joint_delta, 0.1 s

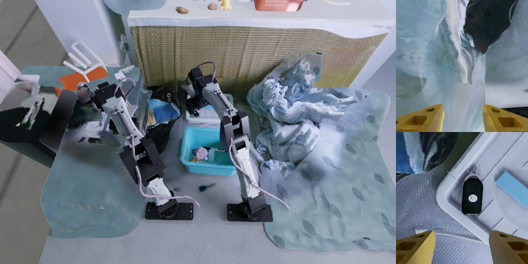R joints 26 139 133 -69 -5 -13, 475 73 106, 20 20 -96, 63 -78 -3, 46. L joints 33 98 100 -92 1 39, 254 332 219, 1 0 -100, -10 -100 0, 32. Camera -188 47 994, 51 1 -86, 2 -100 0

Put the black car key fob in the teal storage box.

R488529540492498509499 L500500500500500500501
